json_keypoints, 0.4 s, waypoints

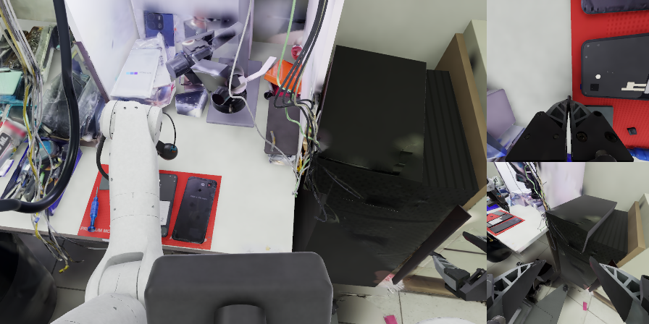R 259 -398 169, 74 33 -58, 40 -92 0, 82. L 535 216 13, 25 11 -96, -96 14 -23, 0. Camera -3 1 872, 53 -3 -85, -2 -100 2
{"right": {"points": [169.9, -437.4, 238.7, 238.6, -351.3, 168.7, 279.7, -444.9, 168.6]}, "left": {"points": [505.2, 202.5, 128.0, 525.3, 217.7, 10.3, 544.5, 214.8, 14.9]}}

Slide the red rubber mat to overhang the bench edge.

{"left": {"points": [489.7, 203.0, 120.1, 506.6, 218.0, 1.9, 526.0, 215.2, 6.0]}}
